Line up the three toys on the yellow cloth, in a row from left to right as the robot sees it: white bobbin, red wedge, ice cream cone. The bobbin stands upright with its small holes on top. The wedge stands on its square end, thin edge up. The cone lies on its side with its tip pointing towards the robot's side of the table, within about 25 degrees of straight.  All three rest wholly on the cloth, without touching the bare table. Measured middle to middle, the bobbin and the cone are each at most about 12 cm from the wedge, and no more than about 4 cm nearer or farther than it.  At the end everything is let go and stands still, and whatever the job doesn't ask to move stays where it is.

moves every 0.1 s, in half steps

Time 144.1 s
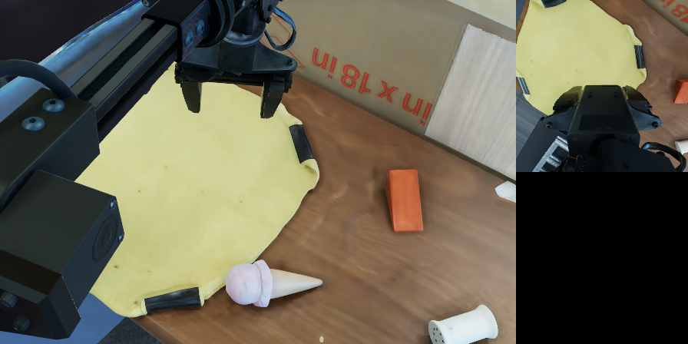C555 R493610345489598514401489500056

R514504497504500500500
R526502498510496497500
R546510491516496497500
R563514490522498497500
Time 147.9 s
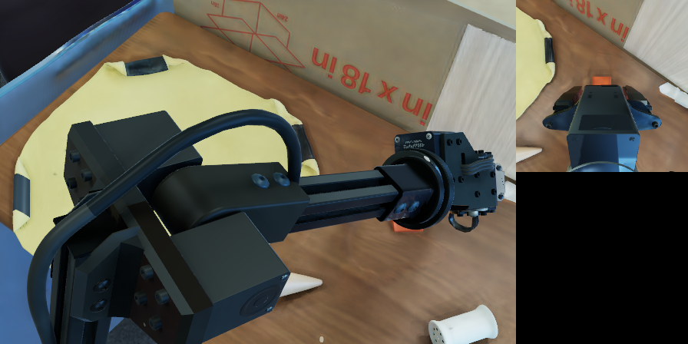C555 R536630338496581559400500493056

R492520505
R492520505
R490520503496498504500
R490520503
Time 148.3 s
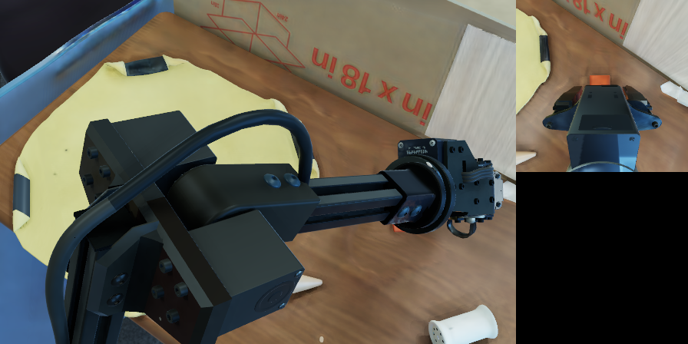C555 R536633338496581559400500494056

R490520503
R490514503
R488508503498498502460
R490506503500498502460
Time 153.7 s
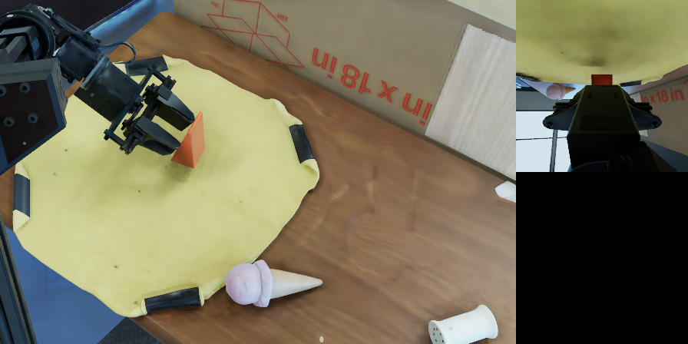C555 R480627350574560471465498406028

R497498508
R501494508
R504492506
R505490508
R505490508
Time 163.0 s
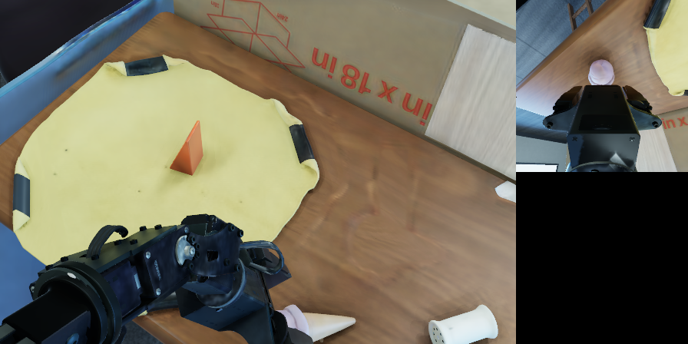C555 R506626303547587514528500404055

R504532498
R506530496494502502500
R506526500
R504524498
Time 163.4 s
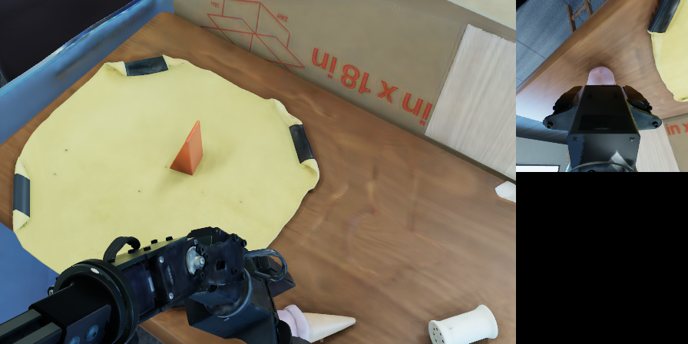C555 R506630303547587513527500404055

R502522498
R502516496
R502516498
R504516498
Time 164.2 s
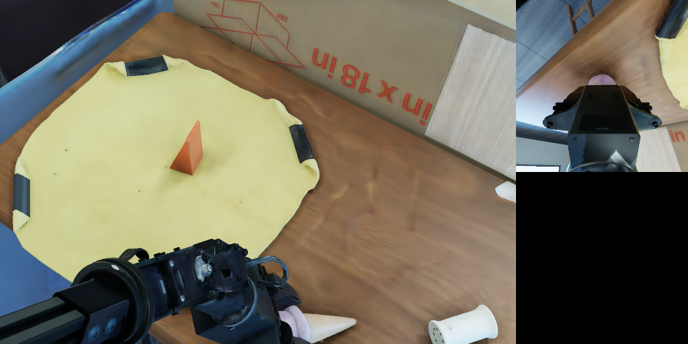C555 R507634303547587513527499404041

R500504498496500500460
R500504498496500500460
R500504498498500500460
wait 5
R500486500
R500468500
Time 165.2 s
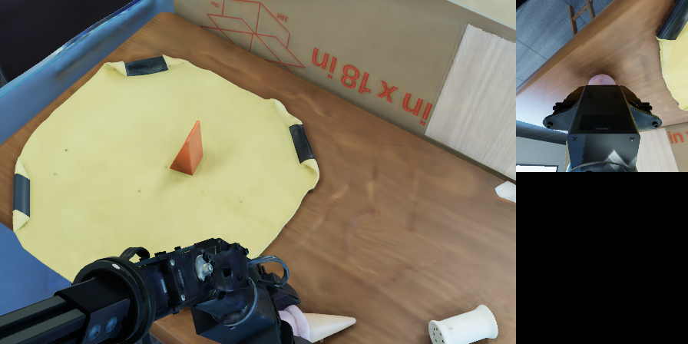C555 R507634302546588511528498404041

R499458508502514500490
R499454516504524498490
R498458530508530497490
R494466532508536497490
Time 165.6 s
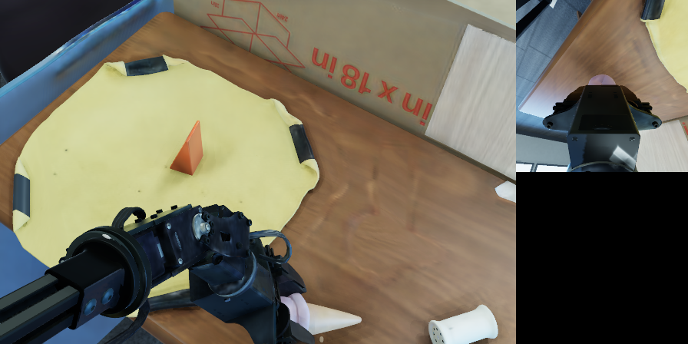C555 R507628303548588501509497400041

R492474531504536498490
R492480531502534500490
R492486531502536500490
R490488531504538500490
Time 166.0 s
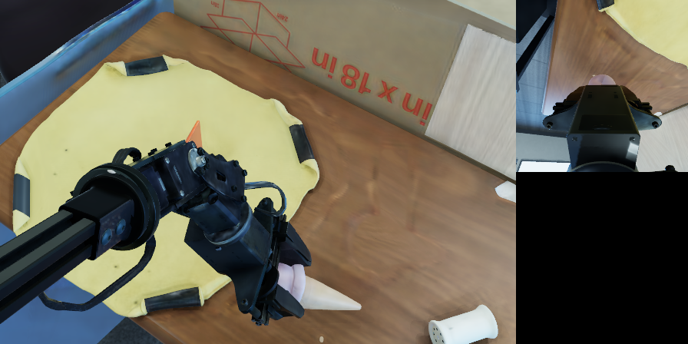C555 R507625308548587489481497402041

R490490529502536500490
R490490529502536502490
R490490529502538502490
R492492529502538500490
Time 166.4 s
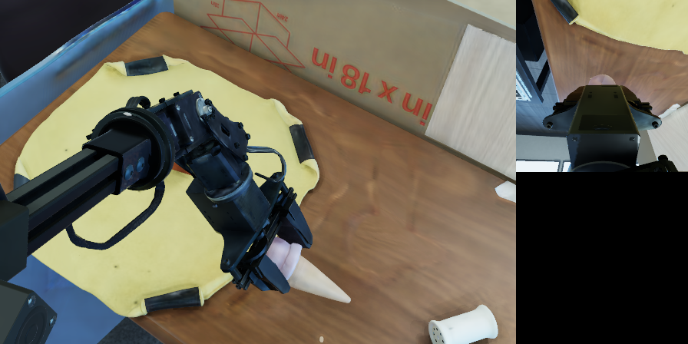C555 R506623312544587476456498410041

R492492529502538500490
R490494529502538502490
R490494529504538502490
R490494529504538500490
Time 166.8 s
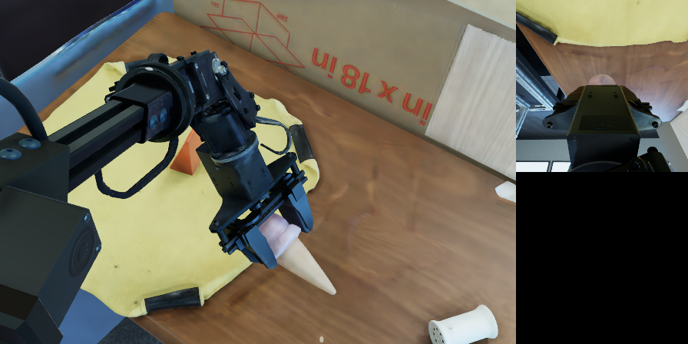C555 R505623317536587465433498426041

R490496527502540500490
R490496527502540502490
R490498527502538502490
R490496529502538502490
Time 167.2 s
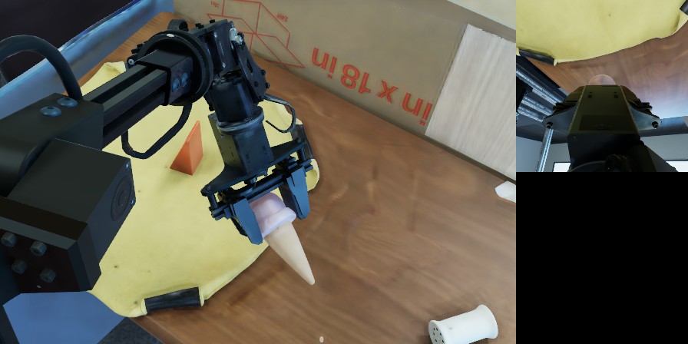C555 R503623321526587457415499447041

R492496527502540502490
R492496527504540502490
R492498527504540500490
R494498526502540502490
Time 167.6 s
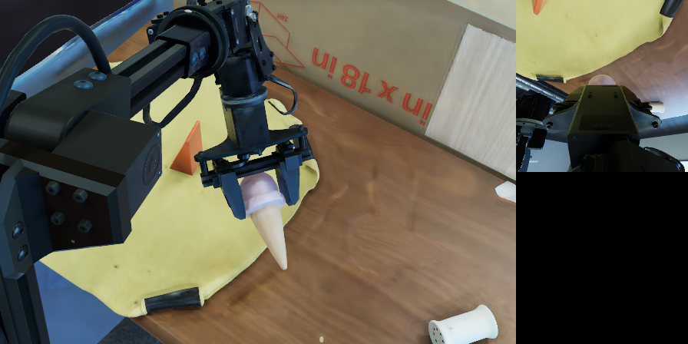C555 R500624327514587452404499471041

R494498526502540502490
R494498526502542502490
R494498526502540502490
R496500524502540502490
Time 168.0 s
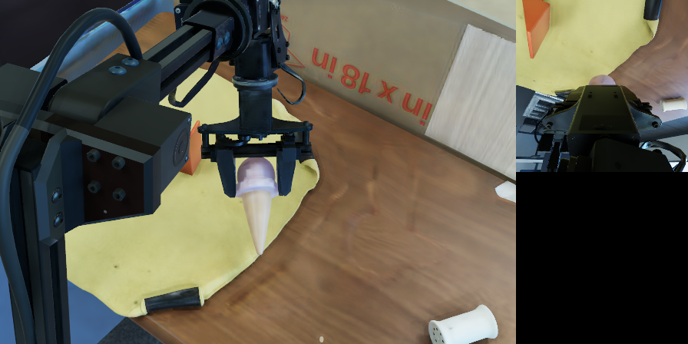C555 R499625331500587450400499499041

R496498526504540502490
R496500526502540502490
R494500526502540502490
R494500526502540502490
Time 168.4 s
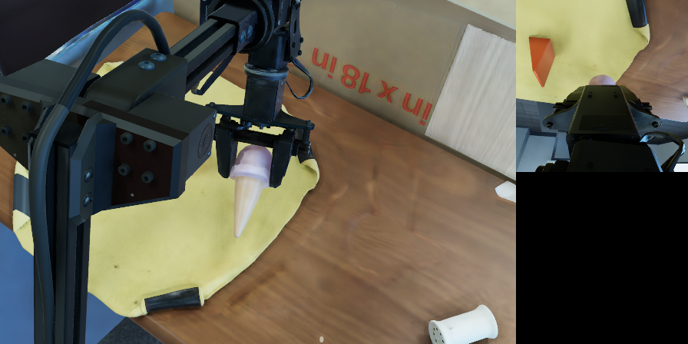C555 R497626336486587452404499526041

R496502524504538502490
R497500520504532500490
R497498516502526500490
R501496512504514502490
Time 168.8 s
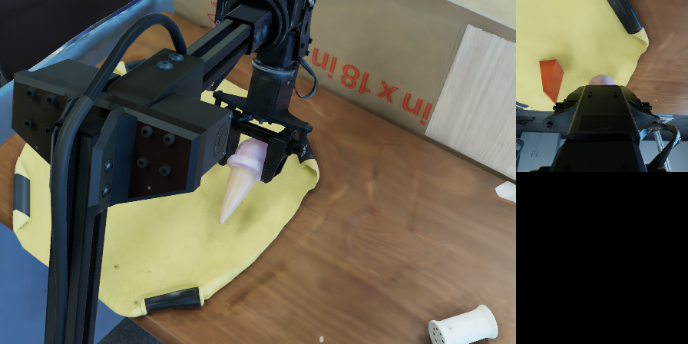C555 R496628339477587456411499545041

R501498510504512502490
R499500510504516500490
R499502512504516502490
R501502514504514502490
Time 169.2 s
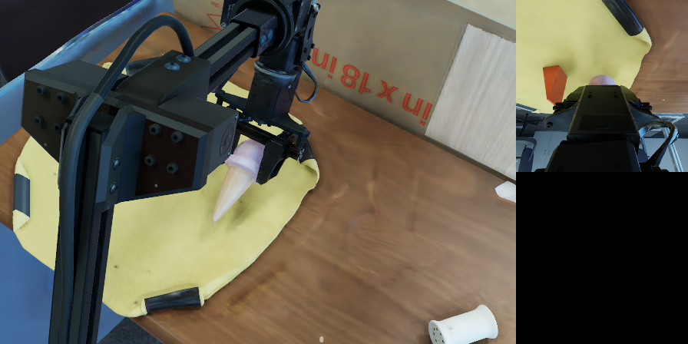C555 R495629340473586457415499552041

R503498510504510500490
R500494506504504500490
R500490506
R500490506
R500490504
R502490504
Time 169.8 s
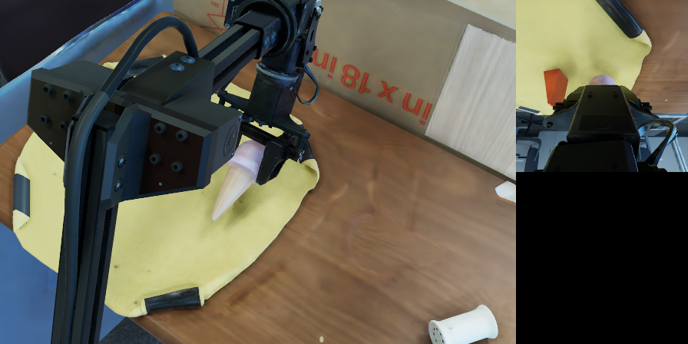C555 R495630340472586457416499554041

R500492504
R502494502
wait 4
R500508502
R500516500
R500516500
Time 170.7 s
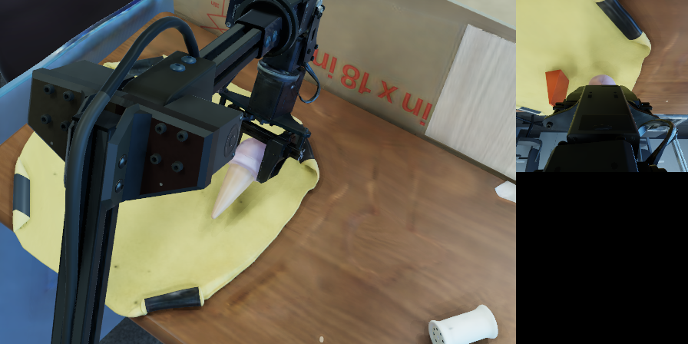C555 R495630341472587459416498554041

R500512500500502500490
R498514498
R498520498498500502490
R500516496
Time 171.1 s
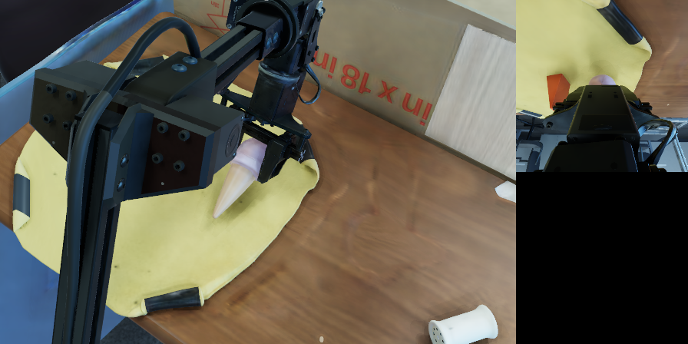C555 R496631342472587460416498555041

R498516496
R498512496
R498512496496500502516
R498508496496500500516
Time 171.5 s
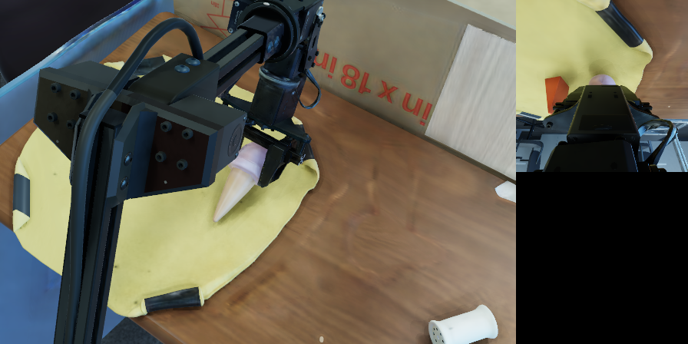C555 R496632341471587459417498555048

R498506496498500500514
R498504496
R498504498
hold
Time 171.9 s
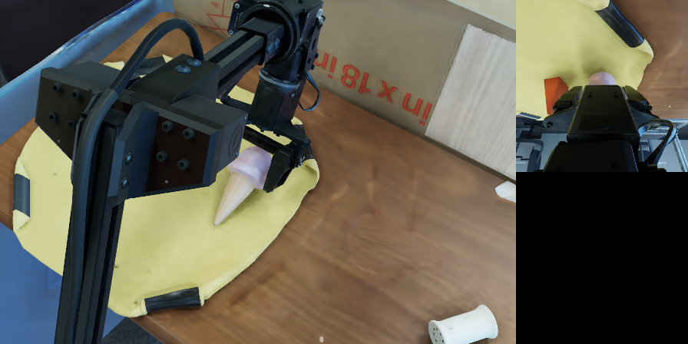C555 R495633341471586459417498555055

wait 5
R502486504
R507470508
R518452507502502498500
R528436506505504492500
R545448483513512483500
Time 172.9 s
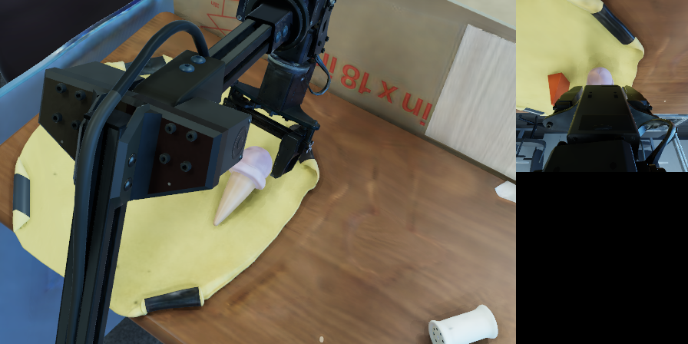C555 R498627342471587461418498557055

R556462464518518475500
R542470467515514481500
R542480463515514481500
R549488457518516475500
